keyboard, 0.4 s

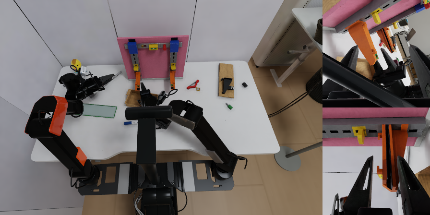R -111 714 537, -30 -1 95, -2 100 1, 31. L -255 638 531, 76 12 64, 41 -85 -33, 67. Camera 806, -1 87 49, 100 1 0

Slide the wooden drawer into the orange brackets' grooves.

R> w1
